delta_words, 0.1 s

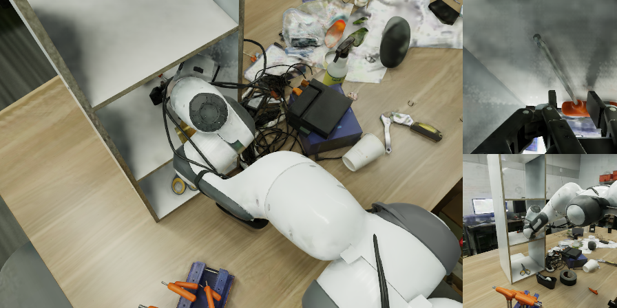R -159 783 597, -33 65 68, -87 8 -49, 38. Camera 1115, -1 89 45, 100 1 0

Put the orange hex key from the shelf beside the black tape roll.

R left 8 down 3 away 8 tipaway 1 tipleft 1 close 2
